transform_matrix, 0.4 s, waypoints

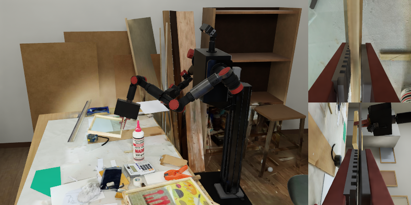R 306 -106 152, 59 81 0, 0 1 100, 2. L 594 236 137, 28 10 -96, -96 8 -27, 7. Camera 570 1776 849, -10 -93 -34, -99 11 0
right matrix: -0.810 -0.001 0.587 0.306 0.587 0.006 0.810 -0.106 -0.004 1.000 -0.004 0.152; gripper: 0.002
left matrix: -0.054 -0.958 0.281 0.594 -0.992 0.083 0.095 0.236 -0.115 -0.273 -0.955 0.137; gripper: 0.007

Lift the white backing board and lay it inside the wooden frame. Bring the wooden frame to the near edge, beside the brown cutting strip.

right matrix: -0.810 -0.010 0.586 0.310 0.586 0.004 0.810 -0.127 -0.010 1.000 0.003 0.161; gripper: 0.000
left matrix: -0.037 -0.960 0.278 0.580 -0.993 0.067 0.100 0.217 -0.115 -0.273 -0.955 0.155; gripper: 0.000
